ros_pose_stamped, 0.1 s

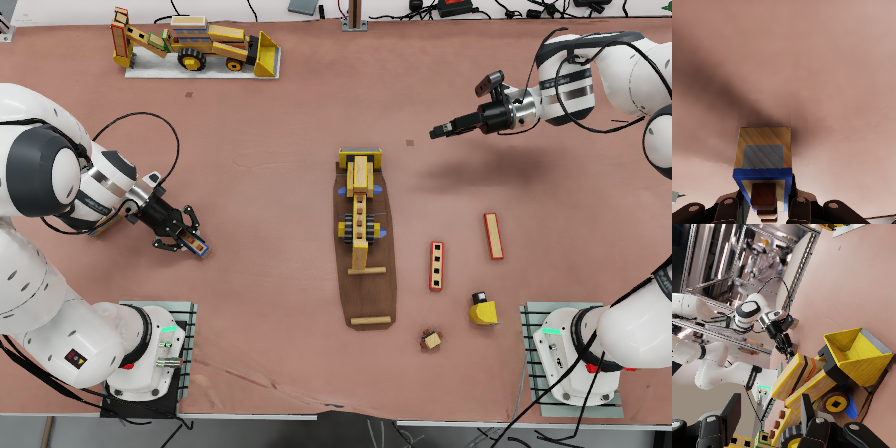R 475 -193 181, -22 97 -12, 35 -4 -94, 53. L 234 430 25, -43 -57 -70, 80 -61 0, 32. Camera -49 27 1057, 31 3 -95, 0 -100 -3
right_pose: {position: {x: 0.4751, y: -0.1935, z: 0.1809}, orientation: {x: -0.719, y: -0.209, z: -0.038, w: 0.661}}
right_gripper: {position: 0.0535}
left_pose: {position: {x: 0.2343, y: 0.4303, z: 0.0245}, orientation: {x: 0.827, y: 0.409, z: -0.344, w: 0.172}}
left_gripper: {position: 0.0322}

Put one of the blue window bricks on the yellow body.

right_pose: {position: {x: 0.4750, y: -0.1935, z: 0.1808}, orientation: {x: -0.719, y: -0.209, z: -0.038, w: 0.661}}
right_gripper: {position: 0.0527}
left_pose: {position: {x: 0.2419, y: 0.4191, z: 0.0498}, orientation: {x: 0.832, y: 0.399, z: -0.346, w: 0.167}}
left_gripper: {position: 0.0000}
